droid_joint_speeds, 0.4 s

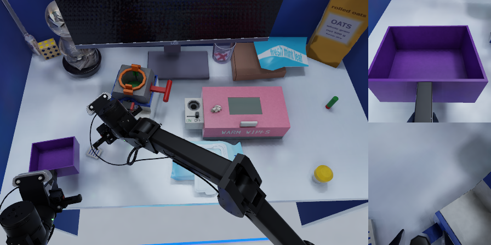R joints 55 142 127 -28 8 6, 415 204 81, 52 49 -70, 68 -73 -1, 33. L joints 9 18 19 -31 -2 -1, 223 334 120, 84 12 -52, 14 -99 0, 14. Camera 7 20 851, 46 -5 -89, -6 -100 2

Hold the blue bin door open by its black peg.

[0.00, 0.01, 0.00, 0.00, 0.02, 0.01, 0.97, 0.00, 0.00, 0.00, 0.00, 0.00, 0.00, 1.00]
